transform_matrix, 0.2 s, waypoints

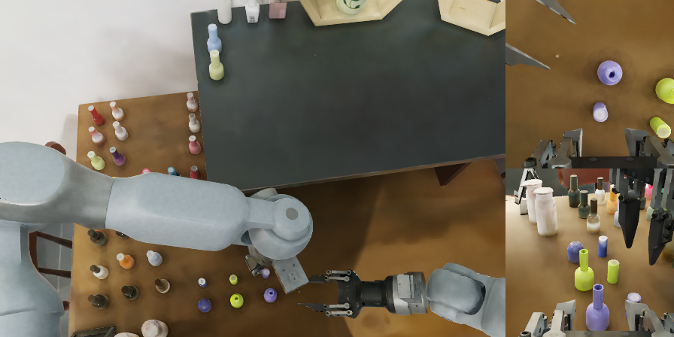R 221 -143 105, 20 86 -47, 97 -23 0, 44. L 285 -76 113, 0 0 -100, -31 95 0, 39. Camera 114 -19 995, 42 -6 -91, -14 -99 0
right matrix: 0.106 0.974 0.201 0.221 0.457 -0.228 0.860 -0.143 0.883 0.000 -0.469 0.105; gripper: 0.044
left matrix: -0.951 -0.308 0.002 0.285 -0.308 0.951 0.001 -0.076 -0.003 0.000 -1.000 0.113; gripper: 0.039

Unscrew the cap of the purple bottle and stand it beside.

done
